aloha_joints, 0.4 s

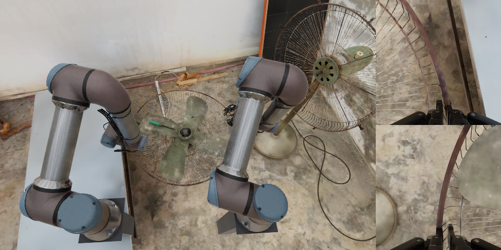R joints 69 -29 109 -170 -90 -24, 549 -371 104, 0 0 -100, -7 100 0, 10. L joints 72 -29 120 -181 -90 -16, 485 288 104, 1 -1 -100, 3 100 -1, 7. Camera -112 -28 1339, 49 -3 -87, -5 -100 0
[1.262, -0.506, 2.095, -3.161, -1.579, -0.271, 0.08, 1.206, -0.504, 1.904, -2.959, -1.567, -0.425, 0.11]

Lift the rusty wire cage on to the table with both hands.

[1.329, -0.543, 2.126, -3.148, -1.576, -0.206, 0.00, 1.260, -0.540, 1.942, -2.957, -1.569, -0.370, 0.00]
